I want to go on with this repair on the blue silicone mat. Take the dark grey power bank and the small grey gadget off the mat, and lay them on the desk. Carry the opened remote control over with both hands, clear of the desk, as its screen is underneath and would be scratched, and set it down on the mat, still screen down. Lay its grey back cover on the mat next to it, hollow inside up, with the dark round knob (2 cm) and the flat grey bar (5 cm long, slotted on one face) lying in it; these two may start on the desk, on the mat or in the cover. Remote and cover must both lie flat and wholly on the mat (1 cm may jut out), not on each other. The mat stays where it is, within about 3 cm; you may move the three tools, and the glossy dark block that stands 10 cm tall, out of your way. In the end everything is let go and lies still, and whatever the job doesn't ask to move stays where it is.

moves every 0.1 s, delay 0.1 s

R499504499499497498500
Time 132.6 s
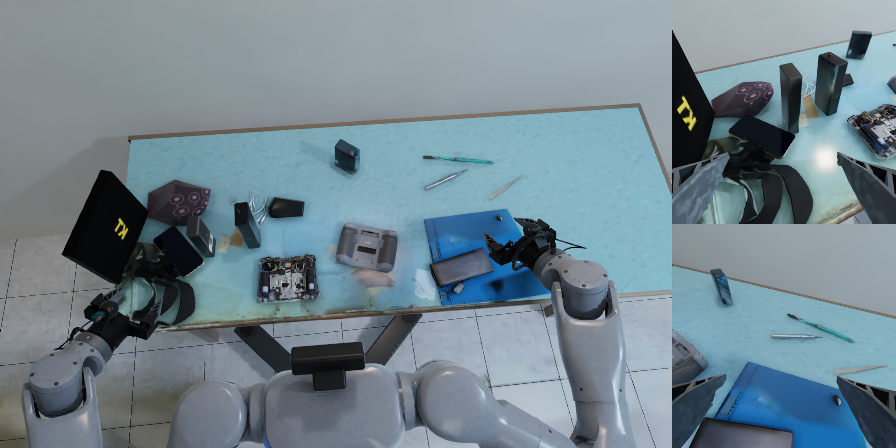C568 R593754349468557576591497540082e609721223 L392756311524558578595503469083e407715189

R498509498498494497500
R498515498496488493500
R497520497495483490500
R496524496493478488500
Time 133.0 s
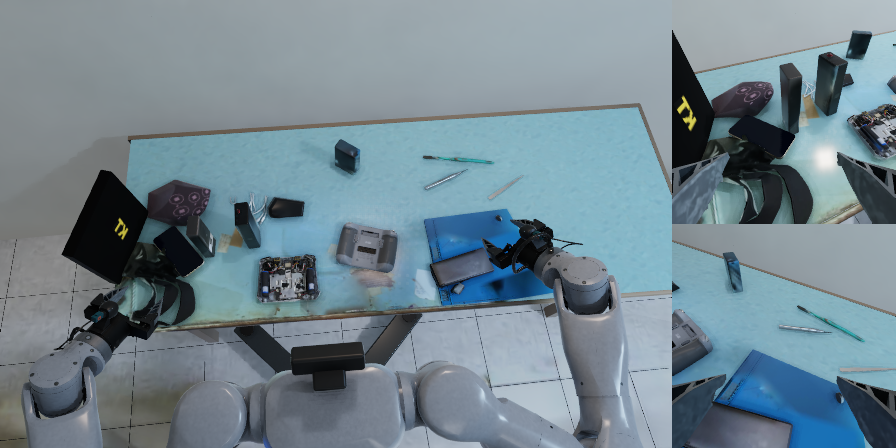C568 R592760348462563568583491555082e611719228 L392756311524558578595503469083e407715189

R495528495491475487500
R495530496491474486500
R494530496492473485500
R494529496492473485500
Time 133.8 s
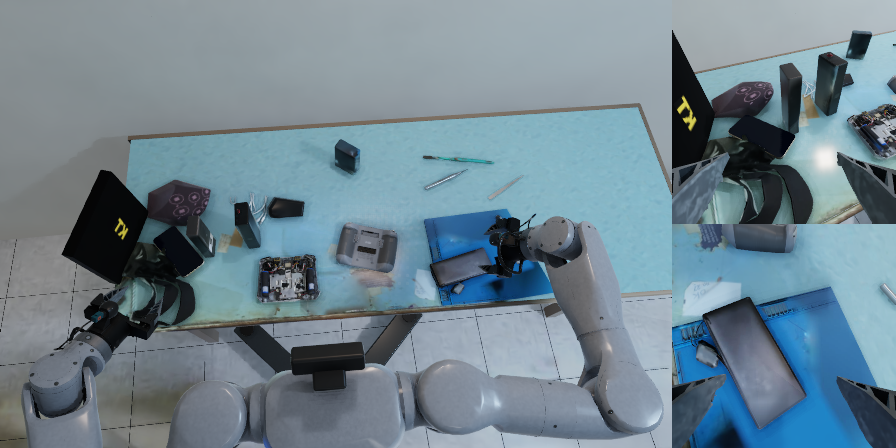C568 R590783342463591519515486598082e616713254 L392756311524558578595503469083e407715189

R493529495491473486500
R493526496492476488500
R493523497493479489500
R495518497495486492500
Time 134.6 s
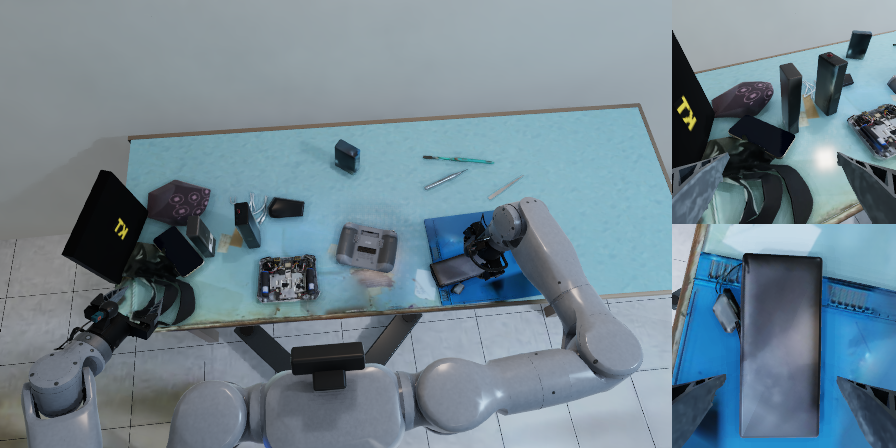C568 R587797340483598495471500596082e615714271 L392756311524558578595503469083e407715189

hold
hold
R501506499
R502512498
R501515498
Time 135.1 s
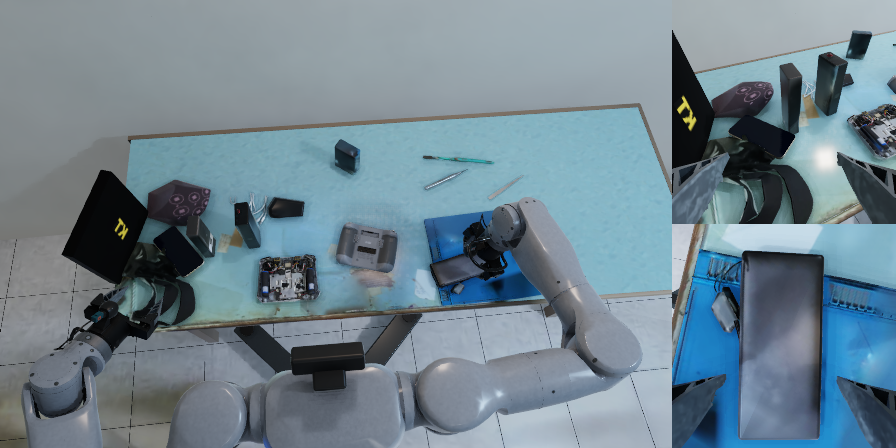C568 R588799340483598495470500596082e615715271 L392756311524558578595503469083e407715189

R501514499
R500511500
R500507500
R500504500500501500460
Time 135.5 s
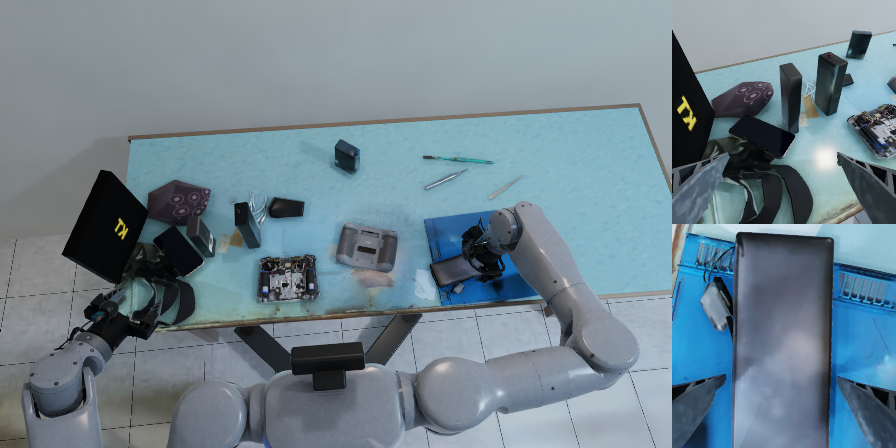C568 R588803340483598494470500596082e614715272 L392756311524558578595503469083e407715189

R500501500500501500460
R500500500500500500460
R500500500500500500460
R500500500500500500460
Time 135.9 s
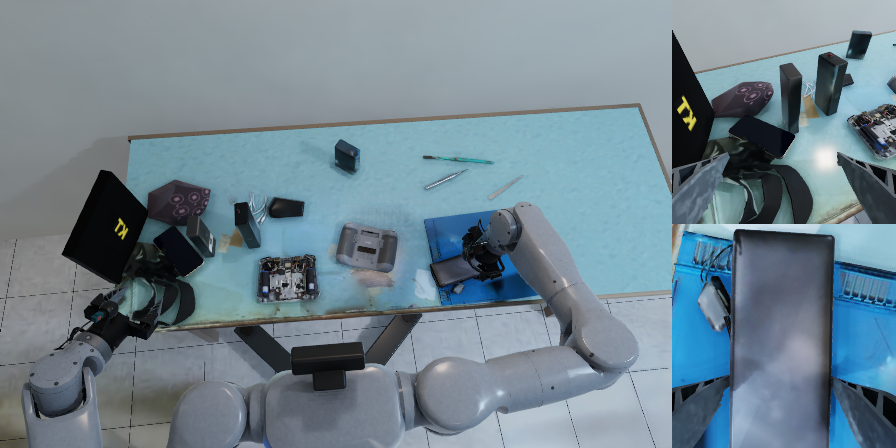C568 R588804340483598495471500596072e614715272 L392756311524558578595503469083e407715189

hold
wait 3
R499493501
R499485502
R494479520501502500490
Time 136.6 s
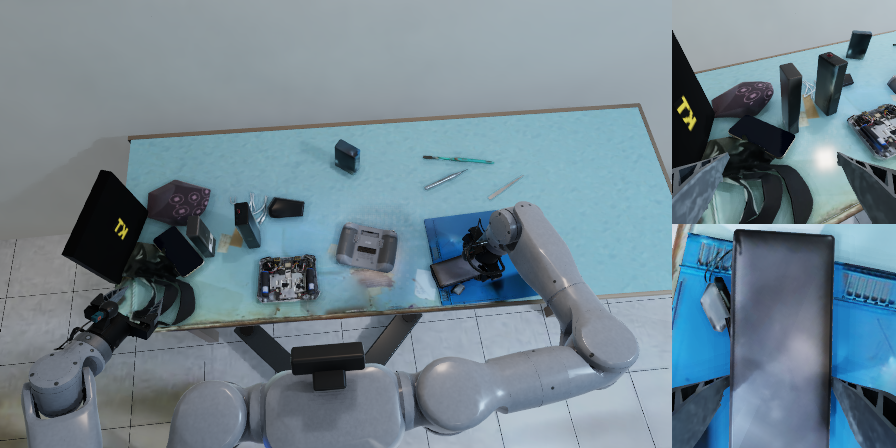C568 R588802339484598493470501595072e614715275 L392756311524558578595503469083e407715189

R489477536501504500490
R481482555502504500490
R476488566502505501490
R471492569501505501490
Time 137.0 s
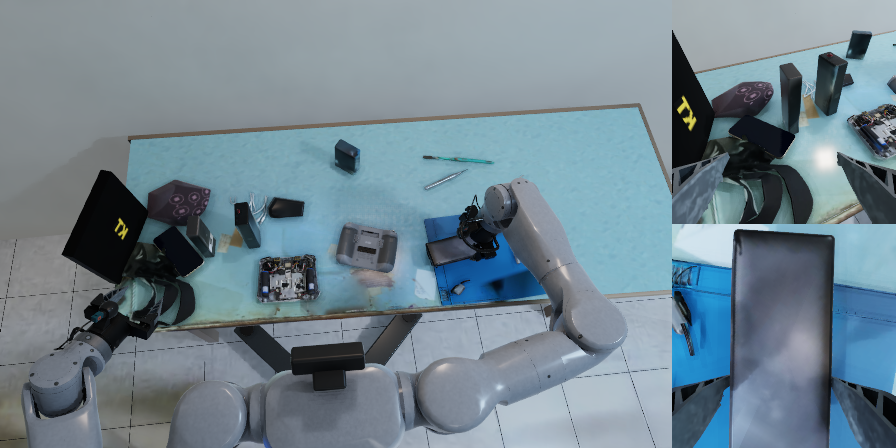C568 R582795357483598495478501597072e607715287 L392756311524558578595503469083e407715189

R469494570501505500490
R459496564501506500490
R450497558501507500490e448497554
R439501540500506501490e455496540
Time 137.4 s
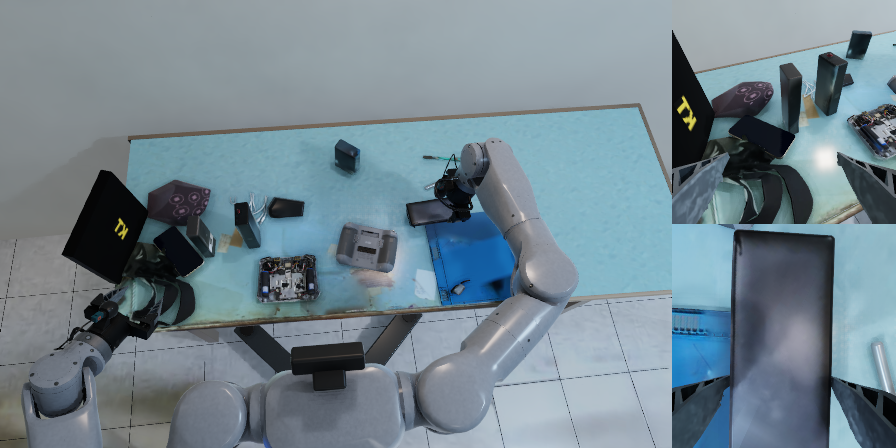C568 R567795381482598497488501599072e592716307 L392756311524558578595503469083e407715189

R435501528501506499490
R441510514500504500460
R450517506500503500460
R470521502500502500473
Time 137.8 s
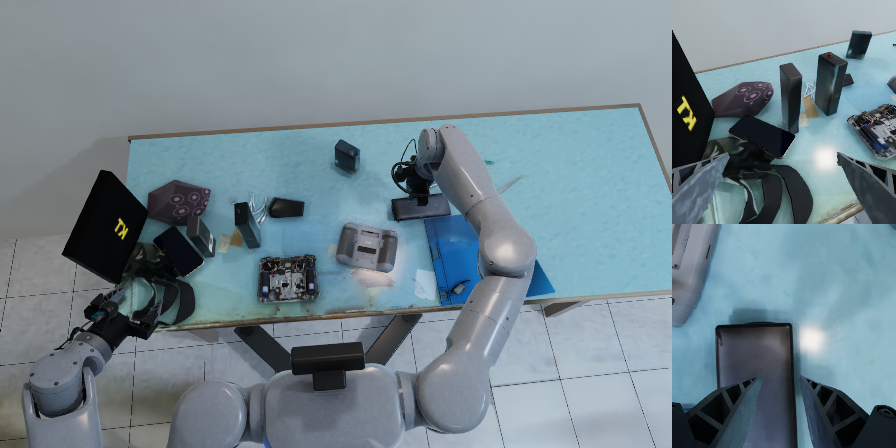C568 R545798388483599500496500600009e580716317 L392756311524558578595503469083e407715189

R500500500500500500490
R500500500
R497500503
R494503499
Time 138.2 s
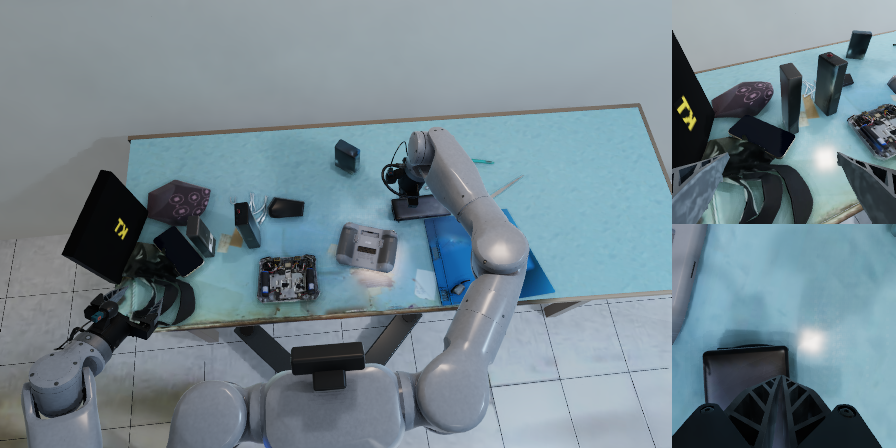C568 R542800388484599500496500600000e578718318 L392756311524558578595503469083e407715189

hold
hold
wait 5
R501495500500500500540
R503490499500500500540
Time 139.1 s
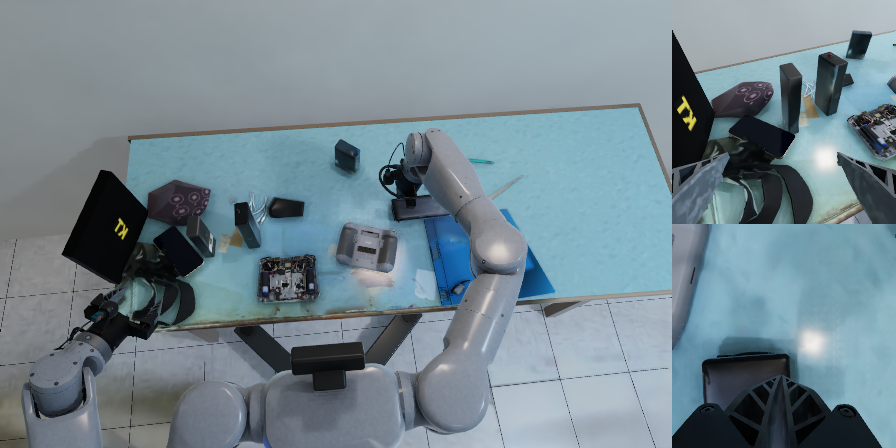C568 R542800388483599500496500600009e578717317 L392756311524558578595503469083e407715189

R516489495500497501540
R529491491500494501540
R536495490500495500540
R535498489500495500525
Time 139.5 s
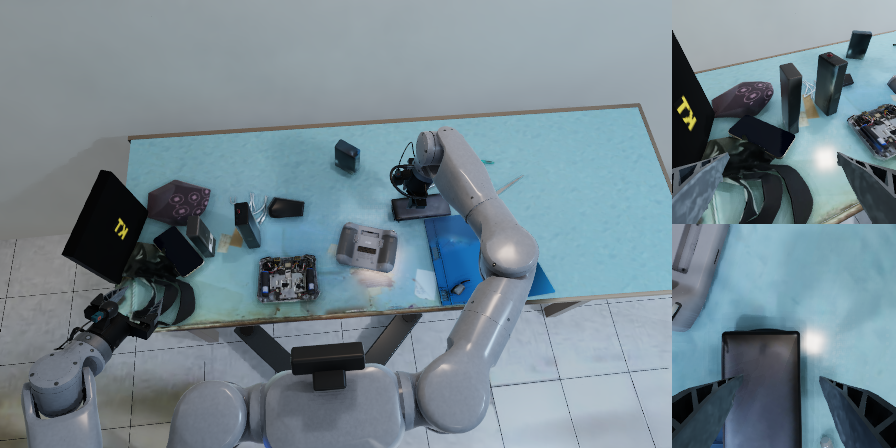C568 R551796386482598498490500599072e582716315 L392756311524558578595503469083e407715189

R524504492500497500509
R514509496e504496498
R505508498e499496501
R504502499
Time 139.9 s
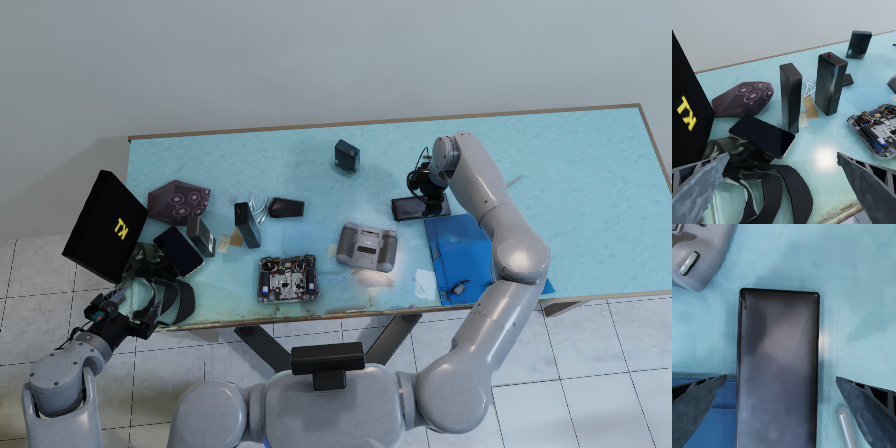C568 R558799383482598498488500599081e586715313 L392756311524558578595503469083e407715189

hold
hold
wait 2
R500506499
R500511498500501499500
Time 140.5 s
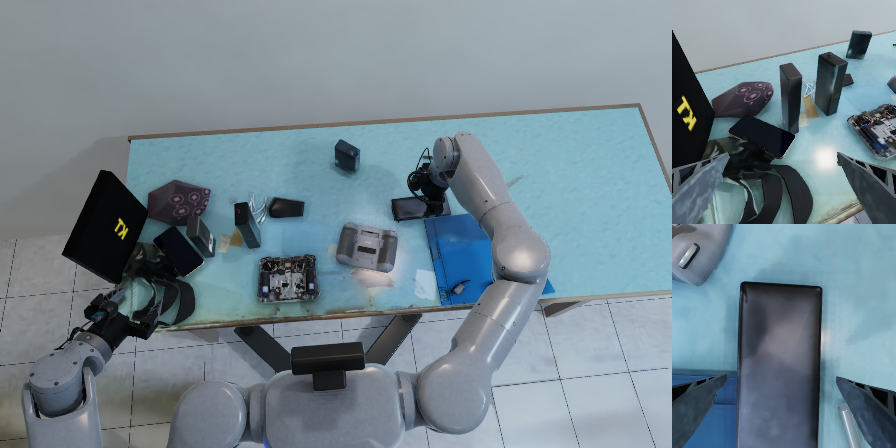C568 R557799384482598499487499599081e586715313 L392756311524558578595503469083e407715189

R500514497
R500514498
R500511499
R500508499
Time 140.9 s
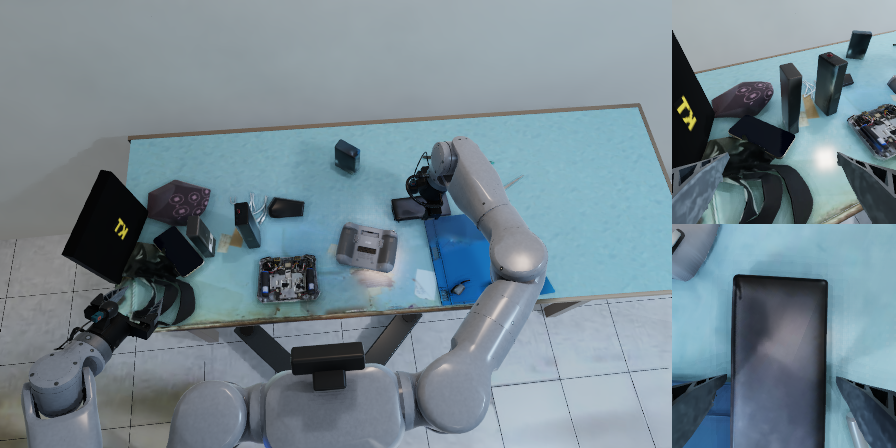C568 R557803383483598498488500599081e585716313 L392756311524558578595503469083e407715189

R500504500499500500460
R500502500499500500460
R500501500500500500460
R500501499500500500460
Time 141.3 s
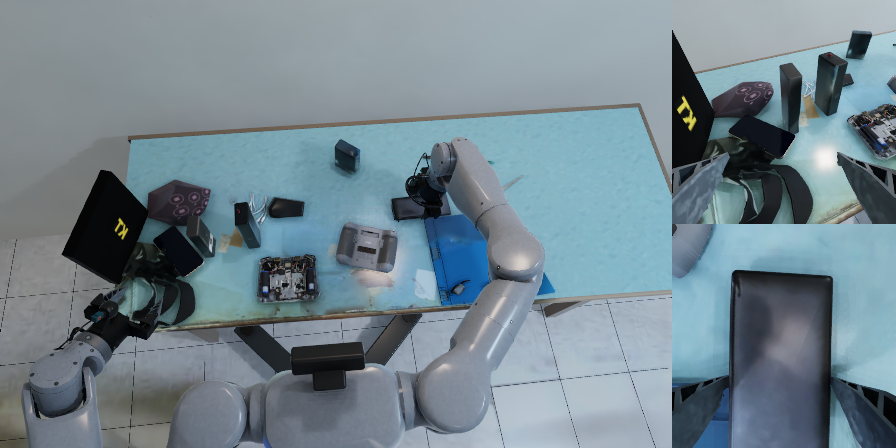C568 R558804383483598498488500599072e585717313 L392756311524558578595503469083e407715189

R500501499500500500460
hold
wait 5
R500494499
R499486499
